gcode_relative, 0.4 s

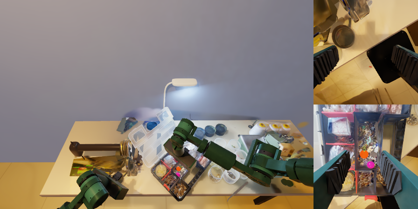R 399 -119 141, 19 -18 -97, -70 -72 0, 42. L 287 189 117, 22 -13 -97, -50 -86 0, 80. Base. Camera 58 -1 899, 71 1 -71, 1 -100 -1

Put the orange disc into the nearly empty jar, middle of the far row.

T1 G91 G1 X1.4 Y-1.1 Z-14.4 A-0.1 B-0.1 C0.0 S41.7
